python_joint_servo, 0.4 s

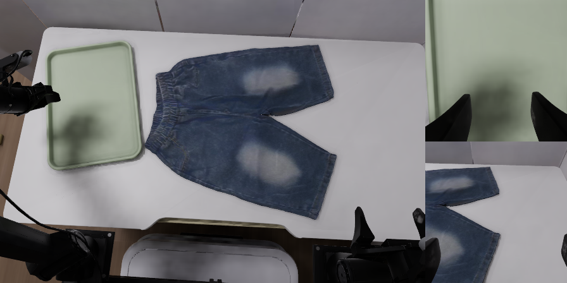R joints 6 -2 -28 -7 61 4, 113 -317 275, 89 0 -46, 2 -100 4, 100. L joints 36 107 -68 -35 52 40, 359 441 117, 36 -29 -89, 21 -90 38, 46. Camera 71 2 858, 27 2 -96, 6 -100 0
right.servo_j([0.107, -0.031, -0.494, -0.119, 1.068, 0.066])
right.gripper.move(0.100)
left.servo_j([0.625, 1.868, -1.182, -0.611, 0.913, 0.707])
left.gripper.move(0.046)

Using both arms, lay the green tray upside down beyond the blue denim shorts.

left.servo_j([0.667, 1.969, -1.244, -0.599, 0.908, 0.756])
left.gripper.move(0.045)
